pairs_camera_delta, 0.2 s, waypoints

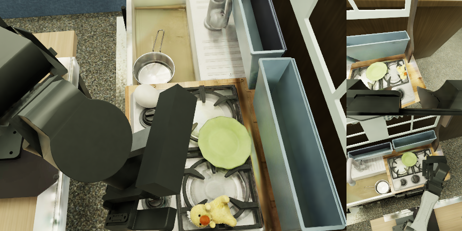R -9 106 397, 73 47 50, -19 84 -51, 73. Camera 524, -1 -46 -89

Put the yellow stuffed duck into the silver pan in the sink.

position x=-5 y=+3 z=+13 rotation rx=+0.8 ry=-1.6 rz=+0.3
